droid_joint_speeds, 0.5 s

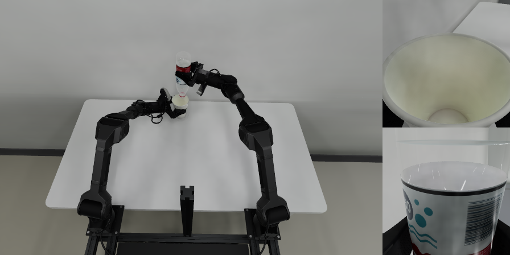R joints 16 141 -129 -81 -56 -96, 546 34 307, 32 94 7, -94 31 11, 61. L joints -10 145 -102 85 -51 -55, 545 44 73, 40 -85 -34, -90 -43 0, 74. Camera -191 -21 934, 57 1 -82, 3 -100 1

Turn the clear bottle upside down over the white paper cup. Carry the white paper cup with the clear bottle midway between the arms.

[0.04, 0.09, -0.10, -0.03, -0.02, -0.12, 0.80, 0.00, 0.00, 0.00, 0.00, 0.00, 0.00, 0.28]
